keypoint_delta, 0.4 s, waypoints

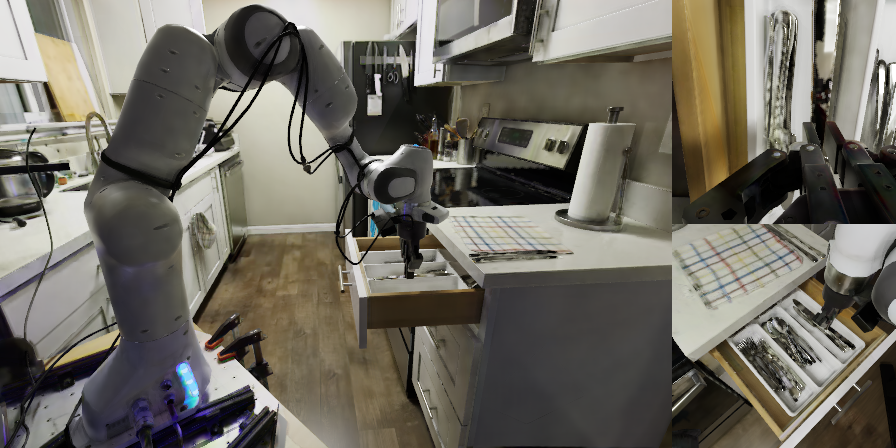R 192 446 800, 0 100 3, -8 -3 100, 11. Camera 367, -1 35 94, 100 2 0

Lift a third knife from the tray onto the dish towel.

R458457491499500506502501484
